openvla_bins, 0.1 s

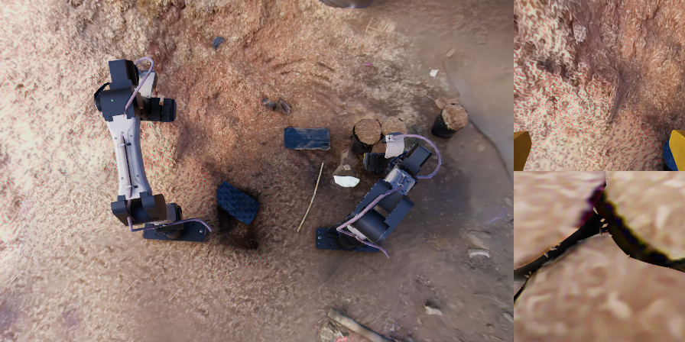R 423 -52 1265, -4 -38 92, 100 -5 2, 82. L -296 -173 1058, 4 -10 99, 100 6 -4, 94. Camera 1227, 0 -37 -93

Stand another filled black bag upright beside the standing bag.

129 129 128 129 129 129 194 128 128 128 128 128 128 255
